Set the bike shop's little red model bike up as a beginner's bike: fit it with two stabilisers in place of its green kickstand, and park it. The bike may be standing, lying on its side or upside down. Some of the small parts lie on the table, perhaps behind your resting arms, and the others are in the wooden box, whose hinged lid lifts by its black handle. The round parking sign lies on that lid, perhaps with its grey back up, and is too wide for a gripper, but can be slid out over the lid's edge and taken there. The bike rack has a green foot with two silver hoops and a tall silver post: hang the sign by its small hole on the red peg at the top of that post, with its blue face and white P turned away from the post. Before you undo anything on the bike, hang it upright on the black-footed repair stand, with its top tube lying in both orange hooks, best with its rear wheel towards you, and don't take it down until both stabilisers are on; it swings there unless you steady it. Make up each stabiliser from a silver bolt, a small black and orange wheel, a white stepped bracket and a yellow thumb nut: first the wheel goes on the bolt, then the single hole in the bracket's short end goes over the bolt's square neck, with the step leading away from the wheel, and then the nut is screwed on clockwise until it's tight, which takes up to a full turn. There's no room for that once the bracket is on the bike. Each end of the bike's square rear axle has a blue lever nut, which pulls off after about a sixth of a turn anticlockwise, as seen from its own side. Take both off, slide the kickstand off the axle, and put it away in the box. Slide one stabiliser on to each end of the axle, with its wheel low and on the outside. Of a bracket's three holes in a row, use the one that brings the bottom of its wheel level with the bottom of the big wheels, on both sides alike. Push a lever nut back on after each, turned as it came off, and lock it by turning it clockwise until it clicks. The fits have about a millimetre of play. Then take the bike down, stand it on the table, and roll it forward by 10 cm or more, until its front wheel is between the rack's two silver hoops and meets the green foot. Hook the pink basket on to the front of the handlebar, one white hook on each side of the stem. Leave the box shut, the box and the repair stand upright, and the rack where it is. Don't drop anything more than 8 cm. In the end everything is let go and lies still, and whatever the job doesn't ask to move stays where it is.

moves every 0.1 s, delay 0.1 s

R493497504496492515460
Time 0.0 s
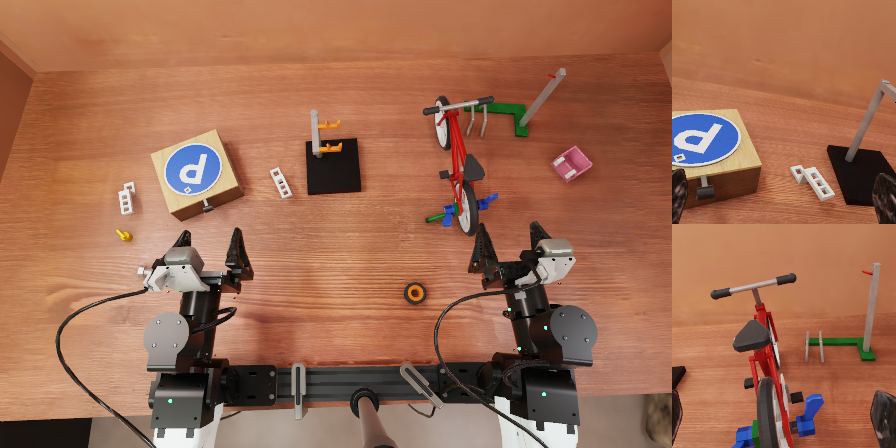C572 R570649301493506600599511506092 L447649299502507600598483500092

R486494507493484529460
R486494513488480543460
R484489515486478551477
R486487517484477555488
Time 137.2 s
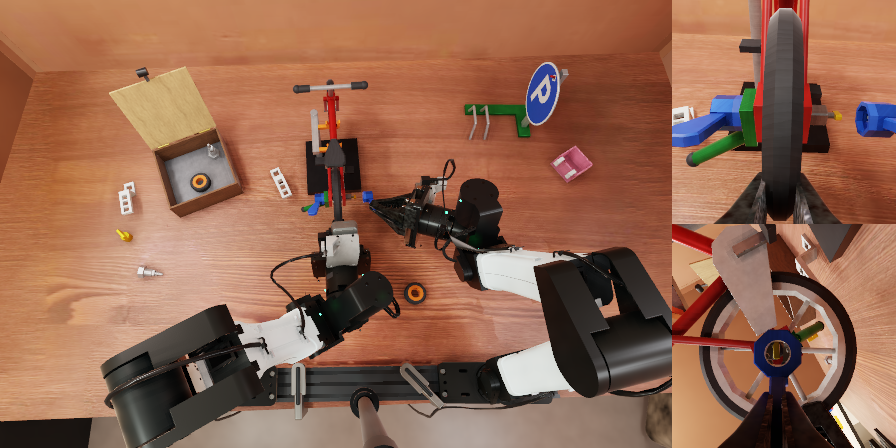C572 R516667317409522536502587451007 L499668310493526596600500507030

R504517543527512461495 L501501500500501500520
R507516547532510452495 L501502499
R514515538530505448495 L502496487500501498500
R518514531528500445495 L503490475502500495500
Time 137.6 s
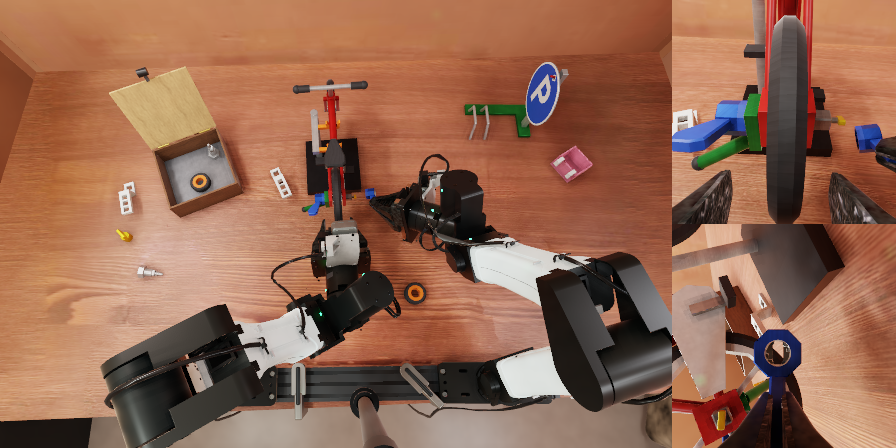C572 R517676323425547546531587461007 L499668310492526596600501508049

R524507524525494445495 L504490471501501495500
R527500519522490445495 L502494473500501497500
R530494515519486445495 L499499484
R530491513517484445495 L500498493501499495500
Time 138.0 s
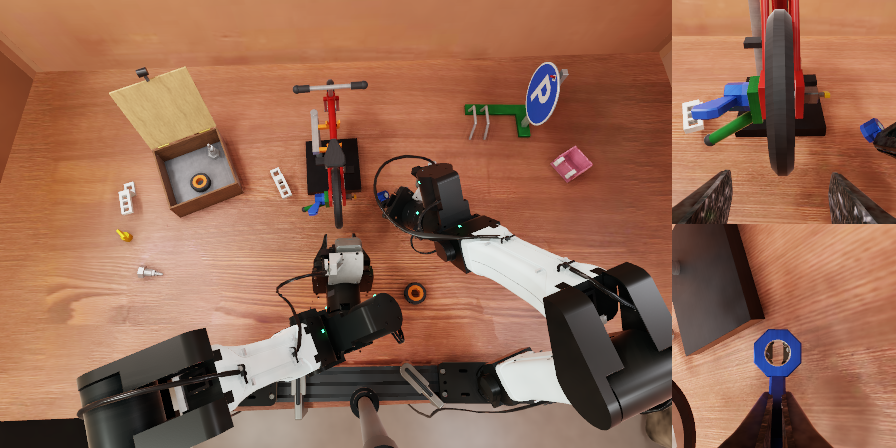C572 R524684323454575548576561477007 L500667301494527596600504505049

R530495509513482447495 L500498498501498495500
R531499505509482448495 L500498498500499497500
R526511502505486461495 L501498498
R521523501503491473495 L503497498501500497500
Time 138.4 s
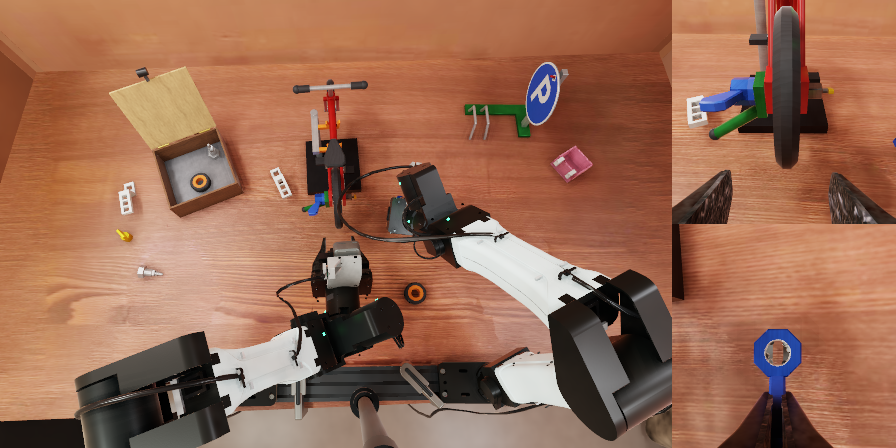C572 R533686321488587547599514501007 L500667300493527596600502506049

R514524502501495484495 L502498499
R510522498500498489495
R507516497499499492495
R505511498499500494495
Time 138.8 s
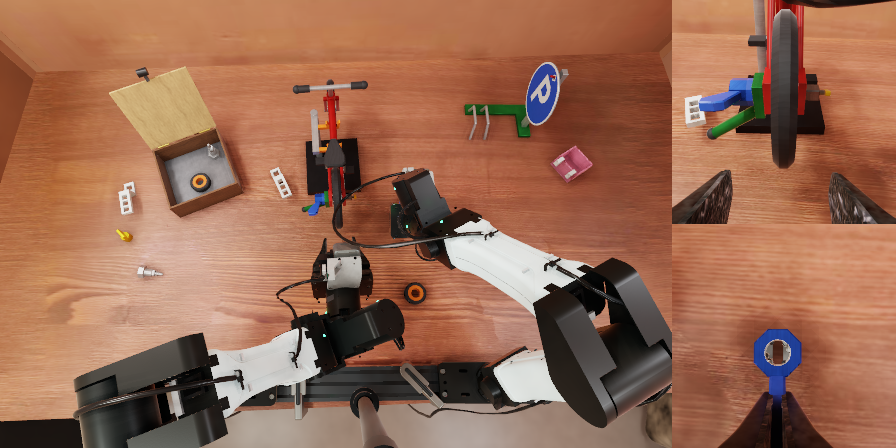C572 R536689322493587549600505505007 L500666300494527596600500506049

R504510497498500494495
R504510497498501495495
R503510497498501495495
R503508498499501496495
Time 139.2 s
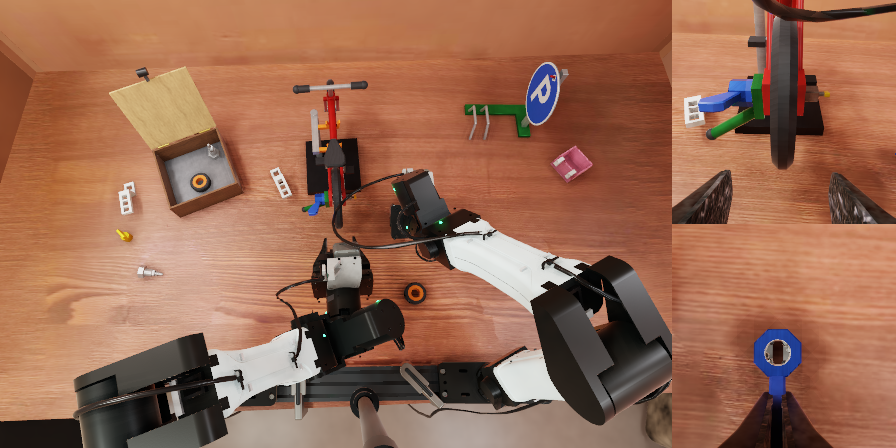C572 R537691321496587548600502506007 L500666300494526596600500506049

R501504499
R501502499
hold
hold
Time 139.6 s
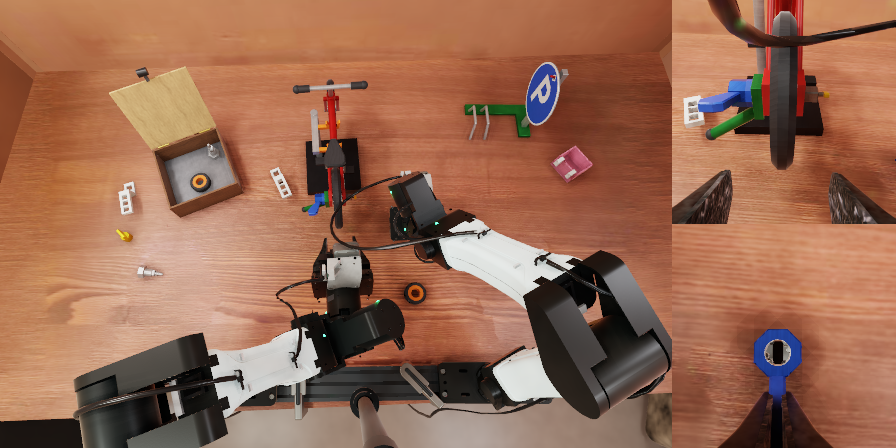C572 R537692321498587548600499505007 L500666300494526596600500506049

hold
hold
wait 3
R500500501500500501517 L483489500501500510484
R500500501500500500517 L466477500502501520484
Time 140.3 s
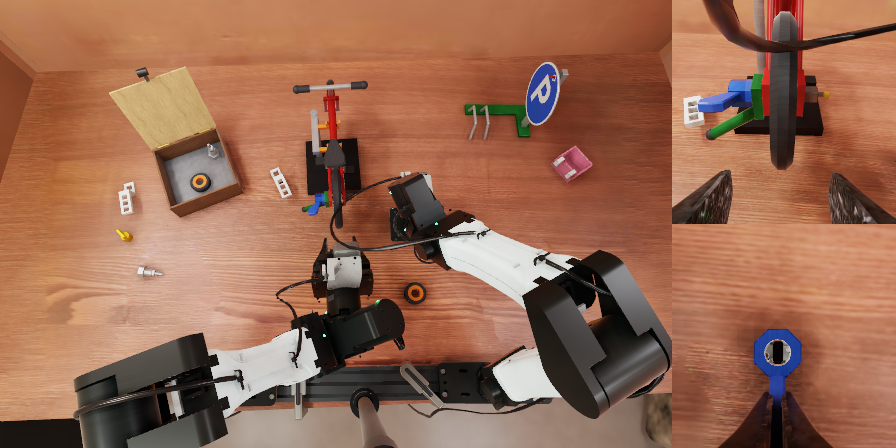C572 R537692321498588548600499505008 L500666300494526596600500506046

R500500500500500500513 L447463496503501528492
L435460493503500535500
R499485496501501501500 L438471500499506537500
R499469492502501502500 L444483508494511537500
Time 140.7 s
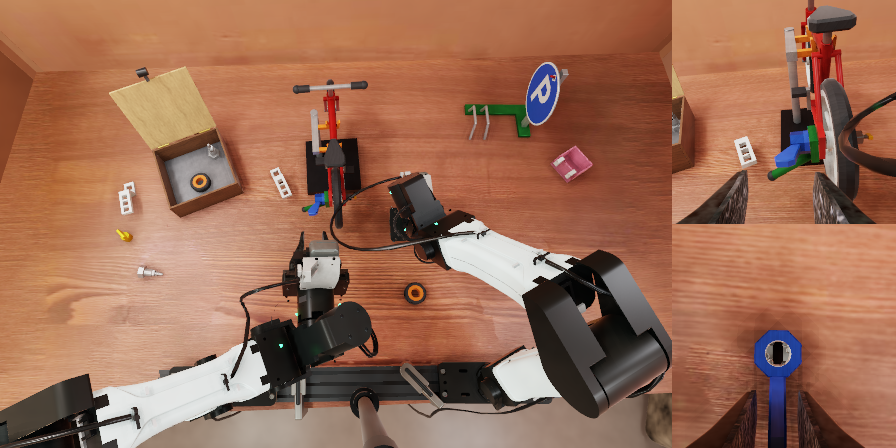C572 R537692321499588548600499505022 L486650299492519598599515505034

R499464488502500502500 L457506533482514536500
R497462491504500502500 L473520554474516531500
R497474495503500501500 L479535563469518521500
R498482500503500501500 L482538562468520510500
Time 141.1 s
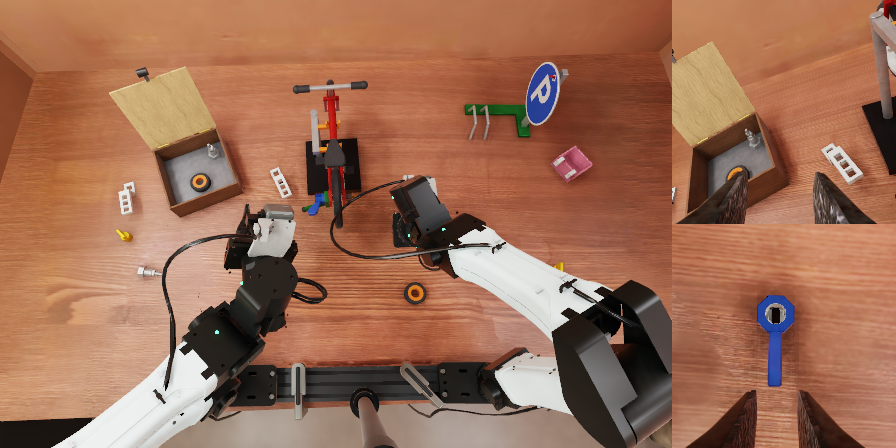C572 R538686315499589546600498506022 L465646311482529594590544504034

R498485505504500502500 L473542553471520500500
R498485505504500502500 L467541546475520493500
R498486505504500501500 L459536538481520486500
R499486505504500501500 L456534533485520482500
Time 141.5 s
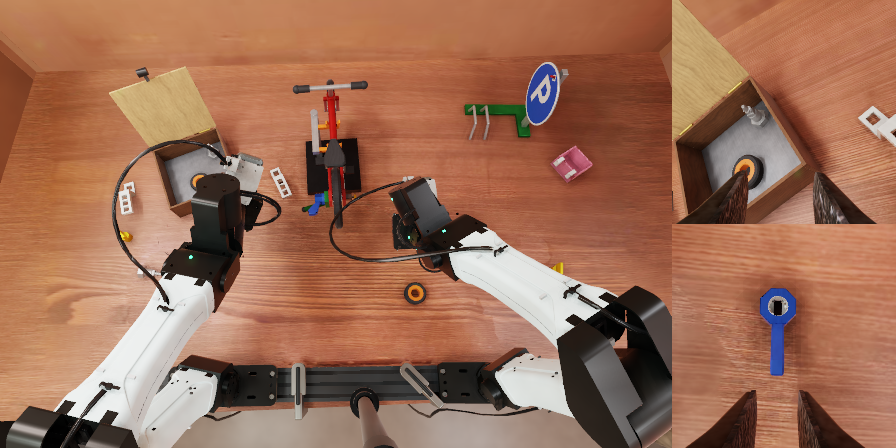C572 R537685315498589546600499506022 L444661331486559580589543484034

R499488505503500501500 L456534535487521478500
R498492504 L458534539488523475500
R498494504 L473532543491524474500
R498495504 L486529545495524474500
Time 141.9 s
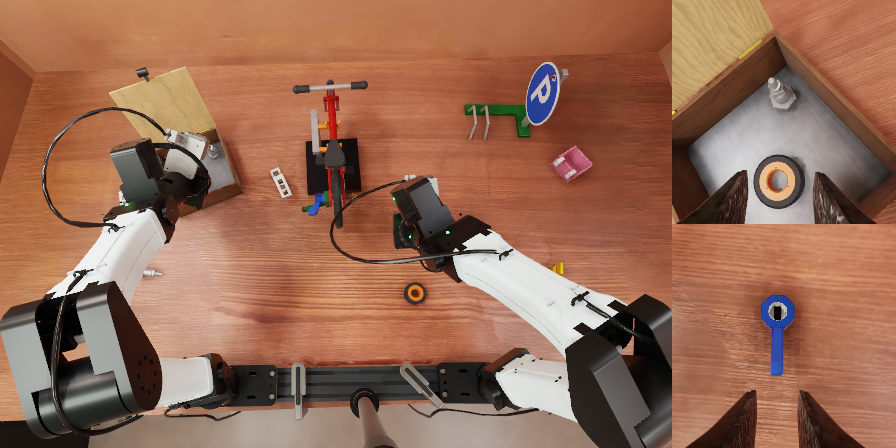C572 R537683315498588547600499506022 L423675343507574567594518470034

R498495504 L502517537499520480500
R499497503 L506508528501515485500
R499498501 L508499514502510490500
R500499501 L505498507503507492500
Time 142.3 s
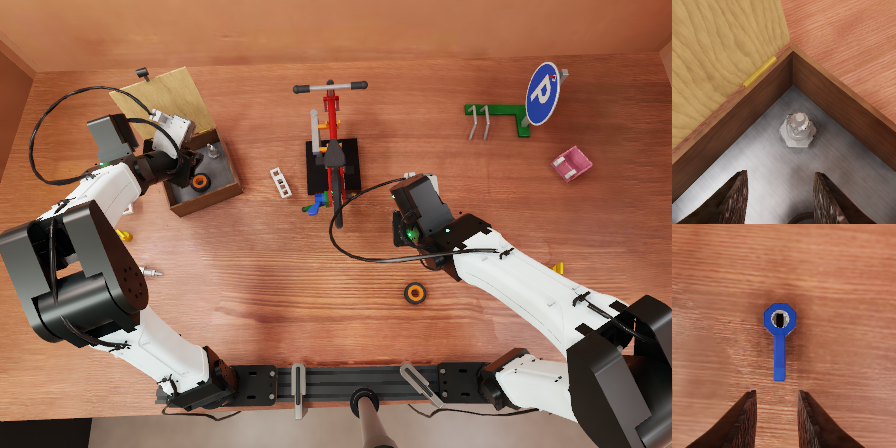C572 R537682316498588548600499506022 L422680355526573563590505457034

L505501500501505493500
L503503498500504494500
L502504498500503495500
L501504498500502495500
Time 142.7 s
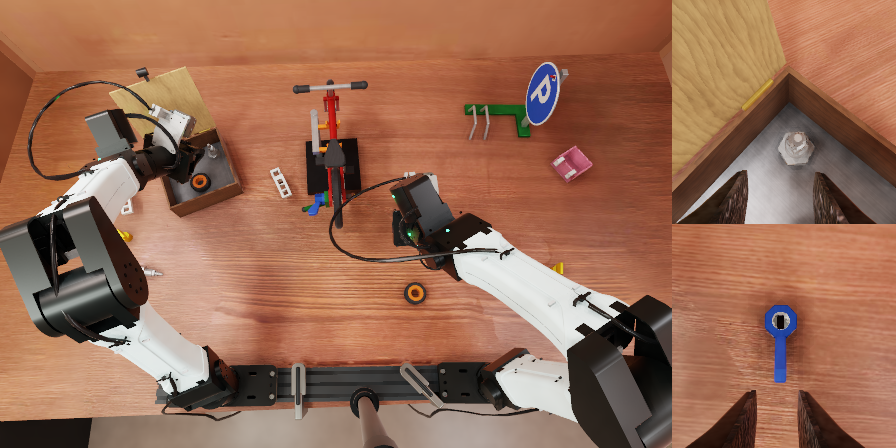C572 R537682316498587548600499506022 L422679355529572563589504455034

L501503498500502496500
L501501499500501497500
hold
hold
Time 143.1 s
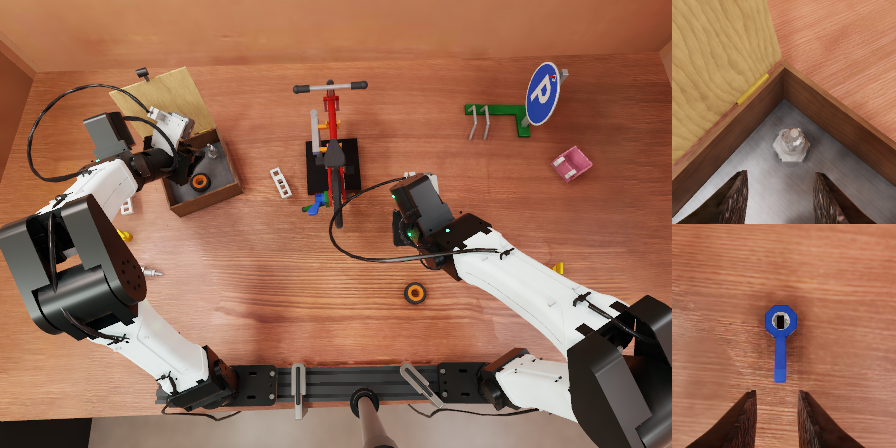C572 R537682316498587548600499506022 L423680355532571563589501454034

hold
hold
hold
L505498500490496504494
L510495500481493509494
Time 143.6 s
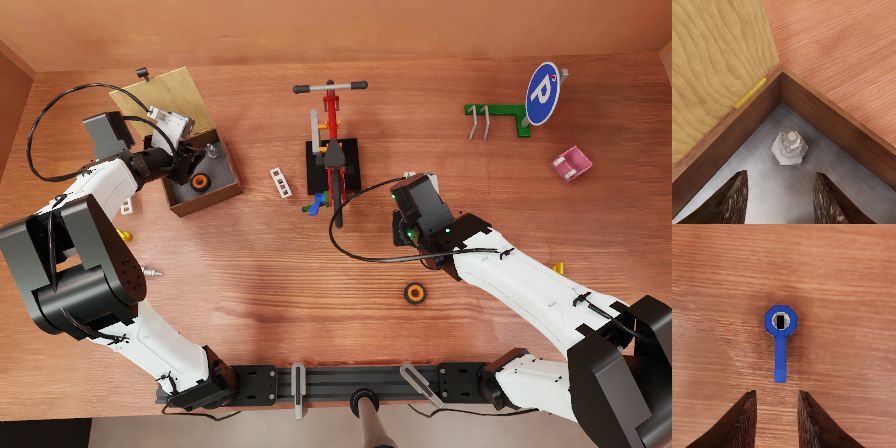C572 R537682316498587548600499506022 L423680354533571562589499454033

L506494504486493510500
L503496508495495509500
L498503501497495505500
L497504498497496503500
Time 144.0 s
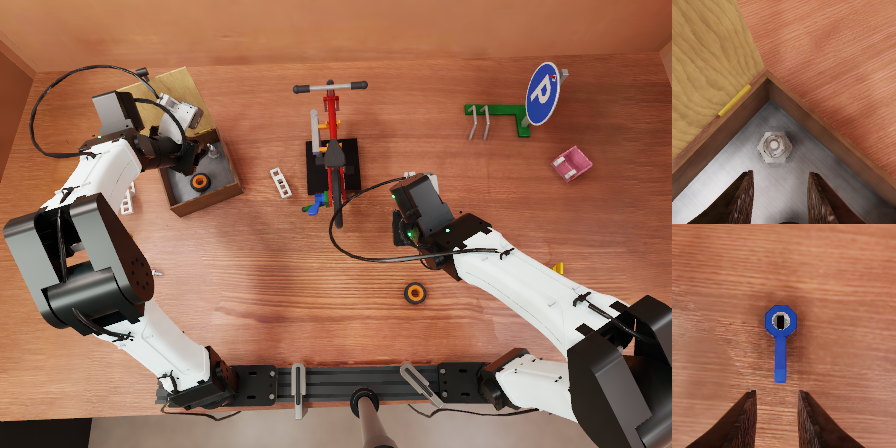C572 R537682316498587548600499506022 L426678355527580553590499456029

L499503499497497503500
L500503499498498502500
hold
hold
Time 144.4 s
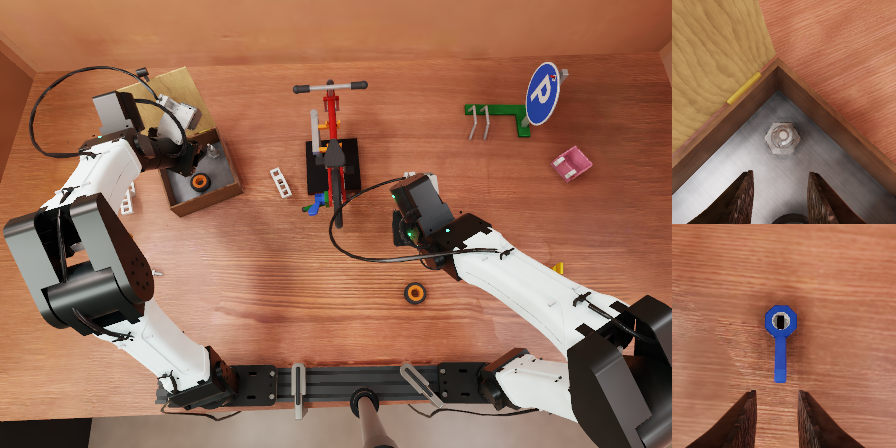C572 R537682316498587548600499506022 L424678354524582552591499459029

hold
L502500500
L503500501
L502500500
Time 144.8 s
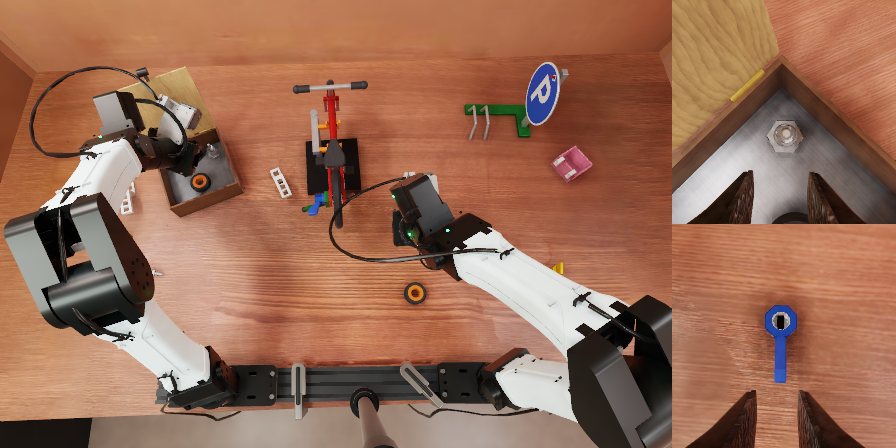C572 R537682316498587548600499506022 L424679354523582552592500460029

hold
hold
hold
L502505505
L503510510501500501500
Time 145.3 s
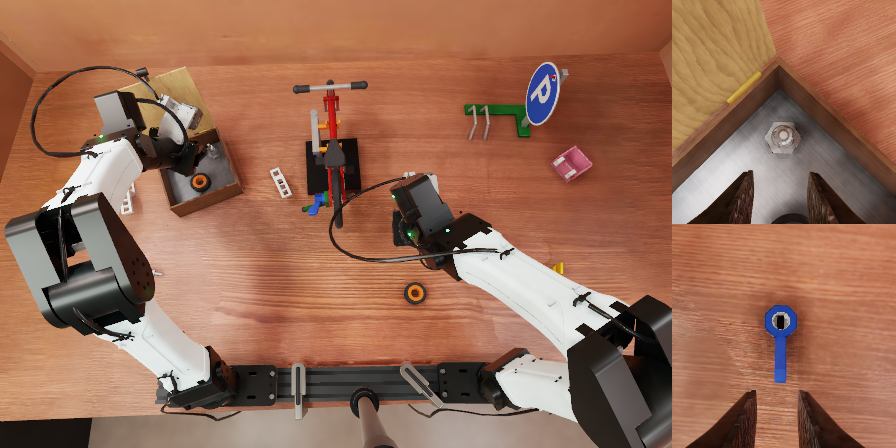C572 R537682316498587548600499506022 L424679355523582552591500460029

L505518513
L506521514
L504518512
L502513512
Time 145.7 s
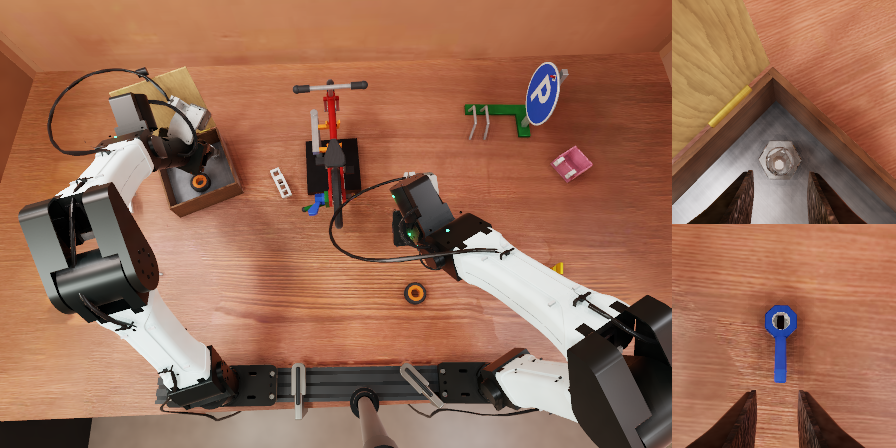C572 R537682316498587548600499506022 L427686358523582552591500459029

L501509510
L501509509500500500500
L501506506
L500503505
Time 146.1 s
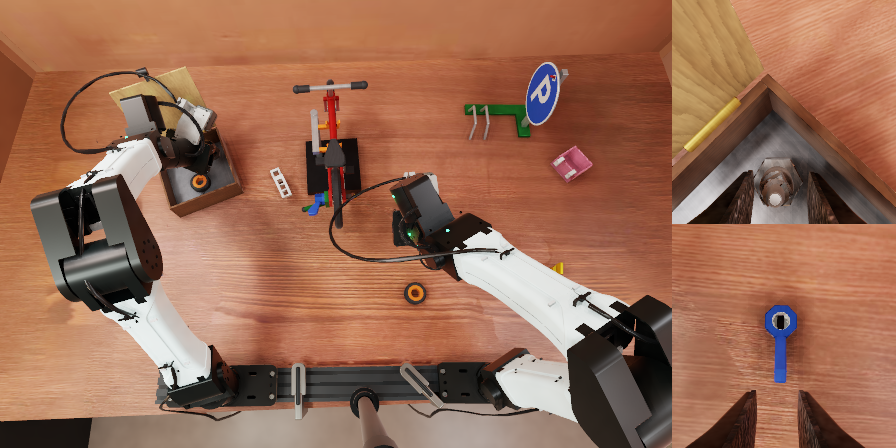C572 R537682316498587548600499506022 L428689360524583551591500459029

L499499504
L499498504
L499498504
L499499503
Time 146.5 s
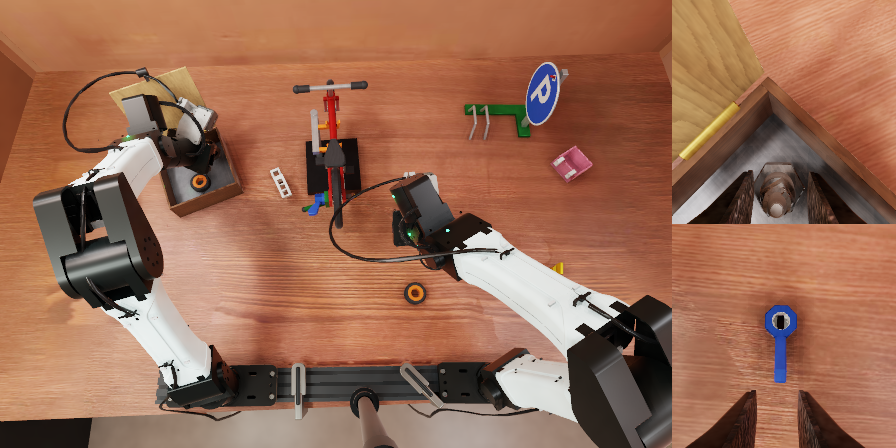C572 R537682316498587548600499506022 L428689361523582552591500459029

hold
hold
hold
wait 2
L500501499500499500481
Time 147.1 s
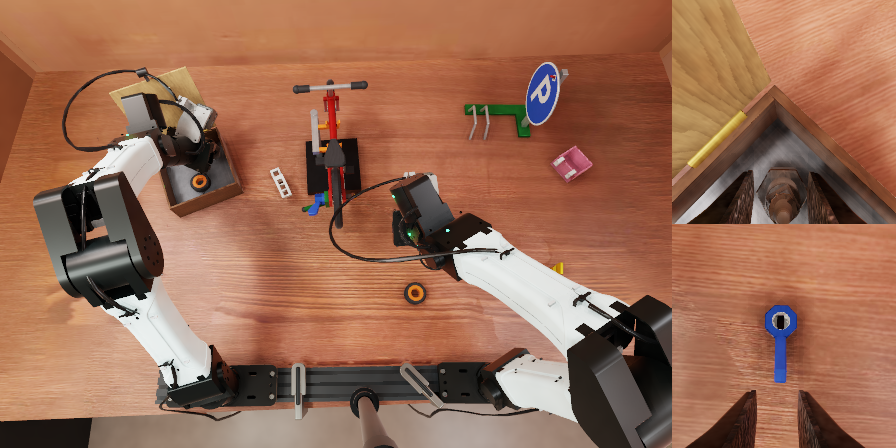C572 R537682316498587548600499506022 L427689361523582552591500459029

L500501499500499500481
L500501499500500500491
L500501499500500500495
L497483499502500500495
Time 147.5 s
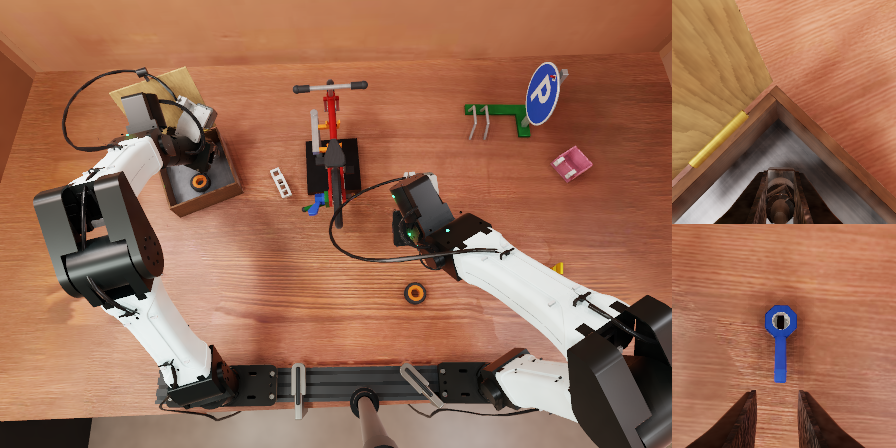C572 R537682316498587548600499506022 L427689361523582552591500459015

L493465498503499500495
L494450498504500500505
L495437502506501501500
L498425503510506502500
L503422499511511503500
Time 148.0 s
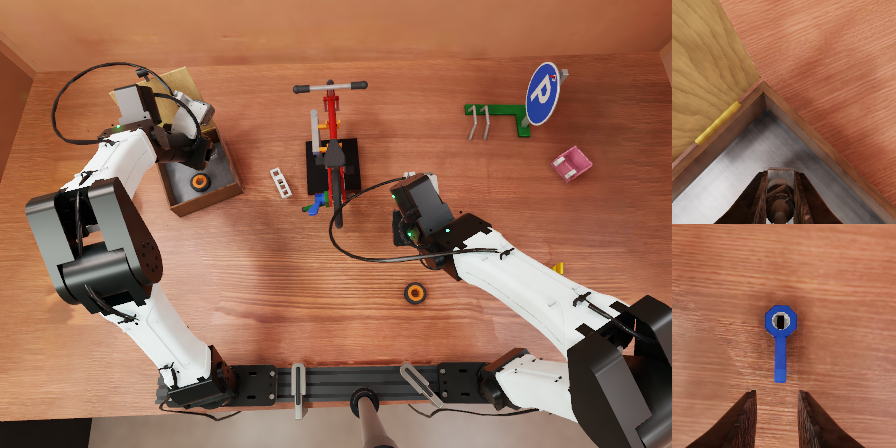C572 R537682316498587548600499506022 L428681359524584548591497459015

L520442470510526502500
L534461445509539501500
L541482426508549501500
L541497420508554501500
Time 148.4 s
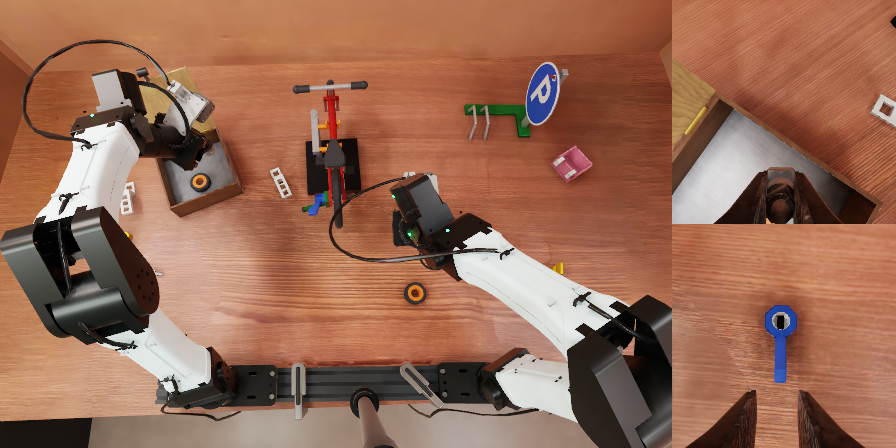C572 R537682316498587548600499506022 L435667348534583543579499439015

L534513423508555500500
L528522425509555500500
L524533434506549498500
L523539439503543497500
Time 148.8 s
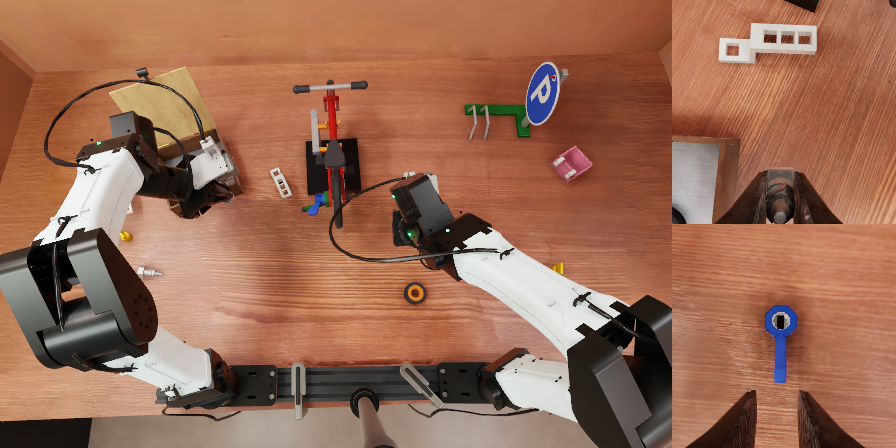C572 R537682316498587548600499506022 L446674324551584518538497407015

L516538462503529496500
L510539477502517497500
L506530491503510497500
L505520495502506498500
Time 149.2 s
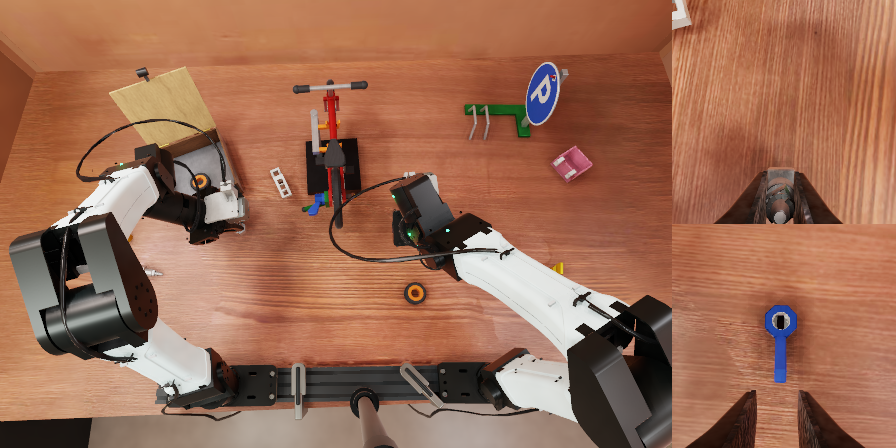C572 R537682316498587548600499506022 L449687314555583505510499401015

L505511495501504498500
L505506493500502497500
L505504491499502497500
L505504491499501497500
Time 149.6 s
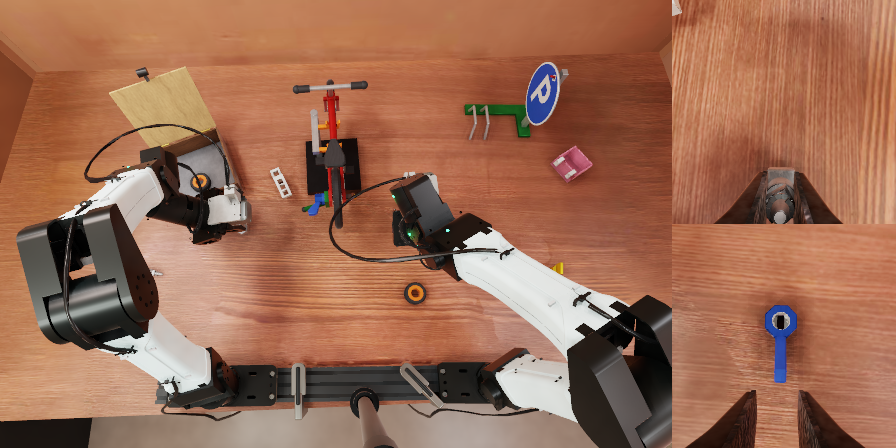C572 R537682316498587548600499506022 L449689315555583506508501400015

L505503491499501497500
L505503491499501497500
L504501494
L503499497
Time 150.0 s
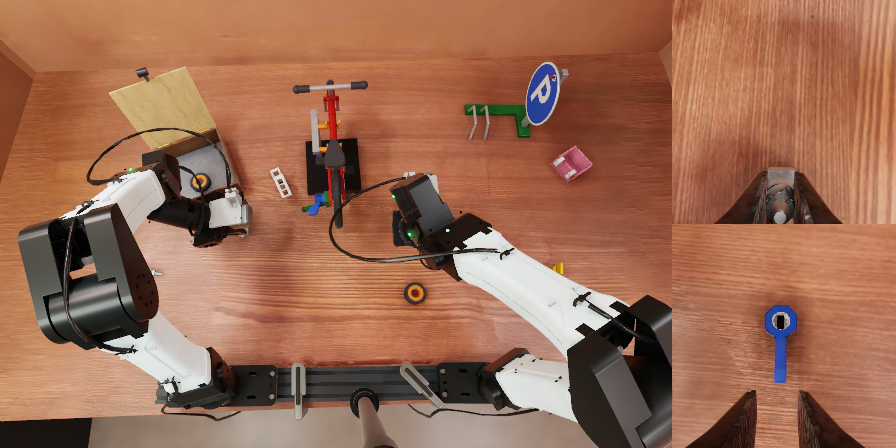C572 R537682316498587548600499506022 L450690313556583504507500400015

L502499499
L502499499
hold
hold
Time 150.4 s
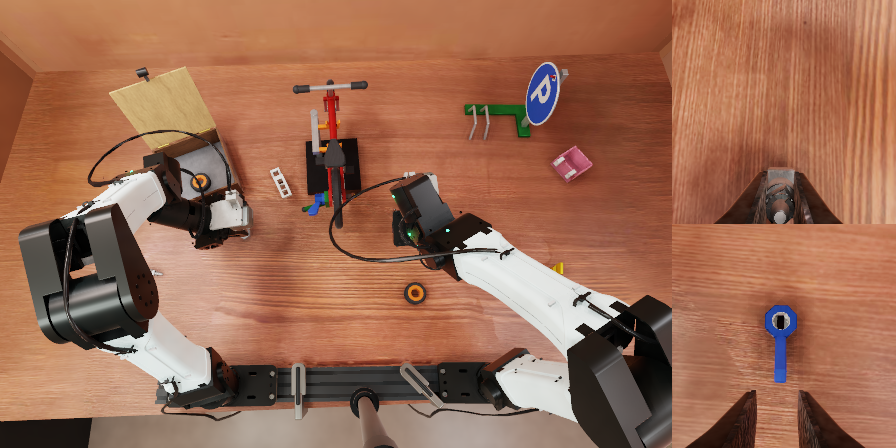C572 R537682316498587548600499506022 L451690312557582504507500400015

L499499501
L499499501
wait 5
L500499501500500501514
L500499501500500501513
